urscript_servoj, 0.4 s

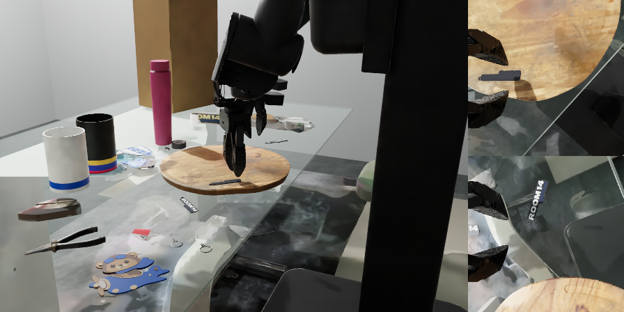R joints -43 -57 85 -93 49 -20 50, 297 -286 27, -1 0 -100, 34 94 -1, 45. L joints -3 41 -59 -117 -69 15 -79, 193 120 49, 0 0 -100, -67 74 0, 44. Camera -255 1147 481, 38 -87 -33, -92 -40 1
servoj([-0.7437, -0.9995, 1.4898, -1.6155, 0.8512, -0.3460, 0.8792]) # right
rq_move(134) # right
servoj([-0.0542, 0.7200, -1.0356, -2.0374, -1.2086, 0.2537, -1.3865]) # left
rq_move(135) # left

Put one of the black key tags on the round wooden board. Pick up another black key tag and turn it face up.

servoj([-0.8715, -0.8700, 1.4694, -1.2550, 0.8468, -0.5782, 0.7837]) # right
rq_move(135) # right
